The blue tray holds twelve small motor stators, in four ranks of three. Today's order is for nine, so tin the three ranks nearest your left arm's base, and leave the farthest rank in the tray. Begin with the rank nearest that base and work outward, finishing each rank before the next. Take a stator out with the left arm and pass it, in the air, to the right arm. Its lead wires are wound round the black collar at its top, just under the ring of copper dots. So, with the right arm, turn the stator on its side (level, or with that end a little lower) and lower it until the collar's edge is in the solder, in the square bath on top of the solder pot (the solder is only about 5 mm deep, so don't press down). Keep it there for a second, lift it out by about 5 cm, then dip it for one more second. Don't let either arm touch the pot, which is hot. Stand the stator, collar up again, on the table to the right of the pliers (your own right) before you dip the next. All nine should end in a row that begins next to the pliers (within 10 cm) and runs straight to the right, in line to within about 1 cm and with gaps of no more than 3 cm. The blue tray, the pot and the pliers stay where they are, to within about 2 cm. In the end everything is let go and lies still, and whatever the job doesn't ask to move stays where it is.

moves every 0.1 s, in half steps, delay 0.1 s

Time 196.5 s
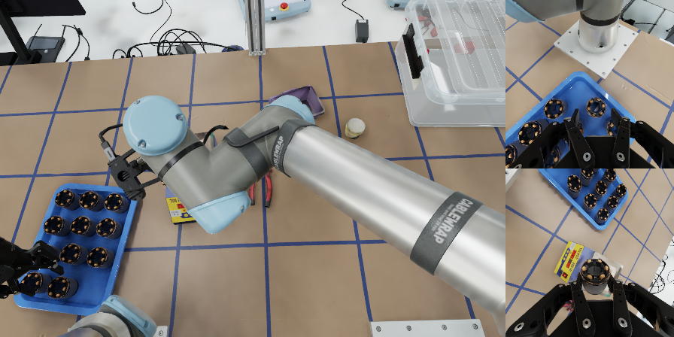C565 R445650319481595525444468576051 L365678259523593471421500438070

R517518626561432413490
R514506612553438415490
R510498597546446418490
R506492581537456427490
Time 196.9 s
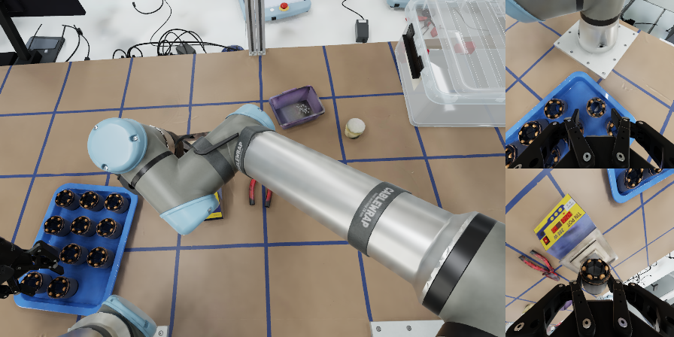C565 R447653334503588547415477548051 L365678259523593471421500438070

R503488563530464439490
R501490545522476455490
R501492527513484470490
R500494516508492483490
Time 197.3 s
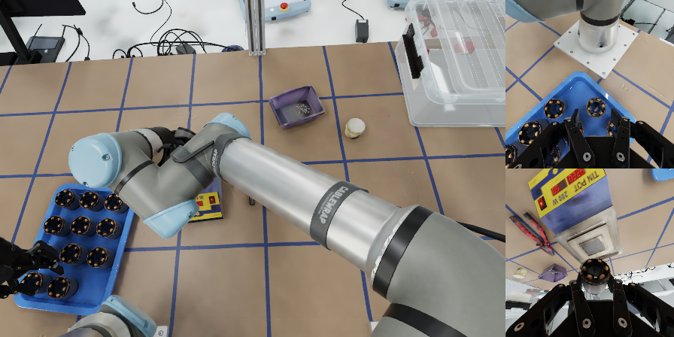C565 R448652342517578560405496532051 L365678260523593471421500438070

R500496508504496491490
R499498504
hold
hold
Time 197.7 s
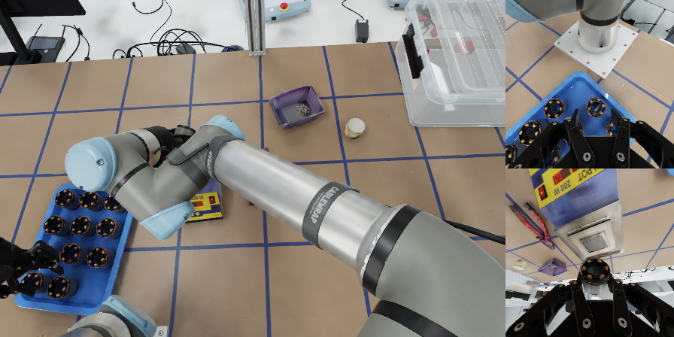C565 R448652344519576563404500529051 L365678260523593471421500438070

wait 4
R500508500
R500516500
R500524500
R500530502
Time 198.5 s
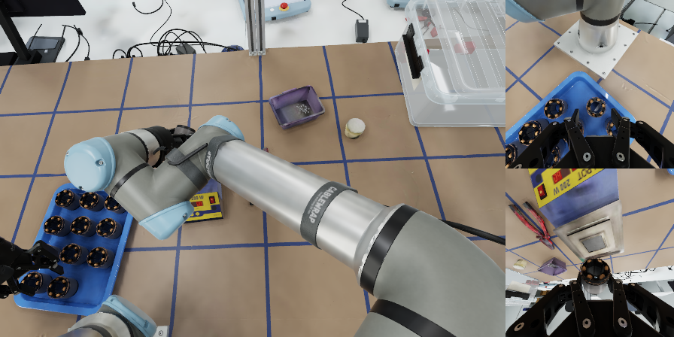C565 R448652344520575563404501529051 L365678260523593471421500438070

R500532502
R500530502
R502528501
R502526501
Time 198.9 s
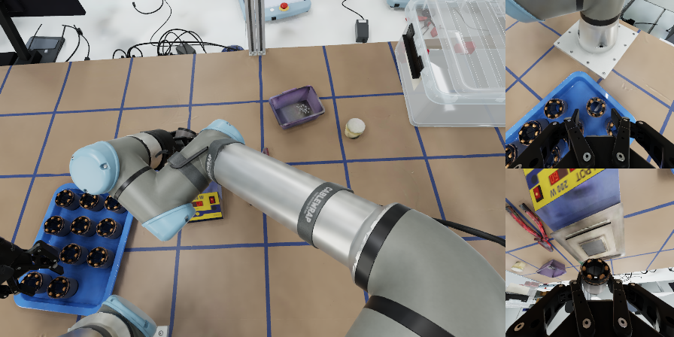C565 R448656344520575563404500529051 L365678260523593471421500438070

R502524501
R502522501
R502520501
R502518501
